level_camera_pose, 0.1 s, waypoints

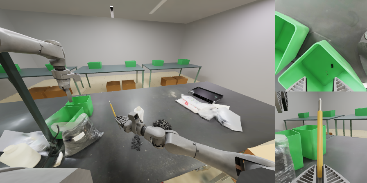R -155 478 433, -80 21 57, 60 9 80, 8. L -530 362 516, -17 99 2, 66 12 -74, 42. Base. Camera 693, 0 49 87, 100 -1 0
R461620358420521557560509580008 L367590379483599502566512426042 B500500500

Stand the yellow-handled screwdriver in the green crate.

R453616363419517557558509581000 L377585380490599505569510429044
